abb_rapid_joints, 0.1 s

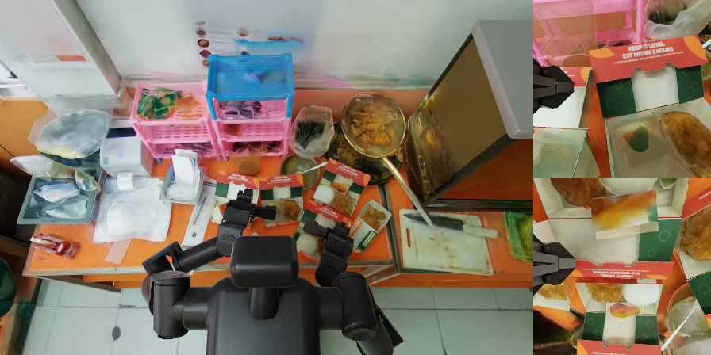R joints 24 -26 20 -141 103 56 86, 308 -293 97, 52 -26 -81, 73 -35 58, 0. L joints -21 30 -61 -123 -80 55 -68, 448 65 115, 71 -14 -69, -68 12 -73, 0. Camera -33 -9 1300, 42 0 -91, 1 -100 0
T_ROB_R: MoveAbsJ [24.4,-25.7,20.1,-140.9,103.5,56.3,85.6], vmax, fine, tool0;
T_ROB_R: g_MoveTo 0.0;
T_ROB_L: MoveAbsJ [-20.6,29.6,-61.0,-123.0,-79.7,55.4,-68.0], vmax, fine, tool0;
T_ROB_L: g_MoveTo 0.0;

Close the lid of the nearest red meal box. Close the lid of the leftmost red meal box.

T_ROB_R: MoveAbsJ [22.0,-22.4,22.4,-138.6,107.5,55.9,86.7], vmax, fine, tool0;
T_ROB_L: MoveAbsJ [-20.0,31.8,-59.4,-123.6,-76.6,54.4,-66.0], vmax, fine, tool0;
